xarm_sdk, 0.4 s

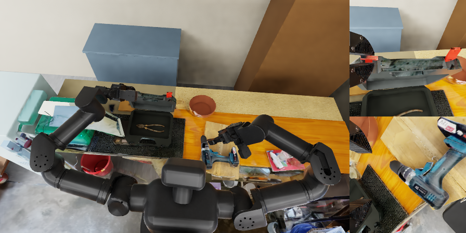R 374 -175 222, 30 35 -88, -67 74 7, 78. L 550 296 348, 61 -31 -73, -76 6 -65, 13. Camera -128 35 1239, 52 2 -85, 7 -100 2
right.set_servo_cartesian([373.7, -174.6, 222.1, 175.6, 27.4, -140.1])
right.set_gripper_position(632)
left.set_servo_cartesian([549.9, 296.1, 348.4, -138.3, -11.4, -104.3])
left.set_gripper_position(105)

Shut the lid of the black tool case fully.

right.set_servo_cartesian([376.0, -188.5, 223.8, 175.3, 26.2, -141.1])
right.set_gripper_position(633)
left.set_servo_cartesian([523.0, 296.4, 335.6, -136.8, -11.1, -104.9])
left.set_gripper_position(226)
